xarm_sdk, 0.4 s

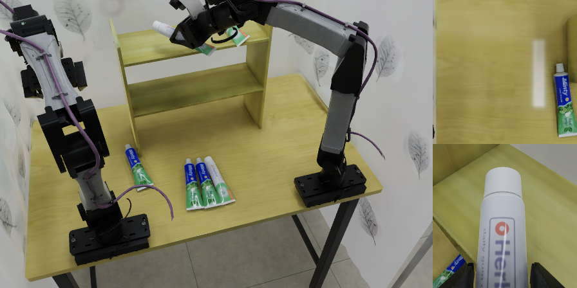R 288 43 406, 58 60 -55, 73 -69 0, 33. L 273 354 312, 43 -1 -90, 1 -100 2, 90. Camera -598 202 939, 67 -19 -72, -28 -96 0
right.set_servo_cartesian([287.6, 43.0, 405.9, 179.6, -56.7, 46.8])
right.set_gripper_position(316)
left.set_servo_cartesian([273.2, 354.2, 311.6, 178.9, -25.7, 1.2])
left.set_gripper_position(850)

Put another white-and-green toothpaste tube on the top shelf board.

right.set_servo_cartesian([337.2, 57.9, 411.8, 180.1, -55.4, 44.1])
right.set_gripper_position(0)
left.set_servo_cartesian([273.2, 354.2, 311.6, 178.9, -25.8, 1.2])
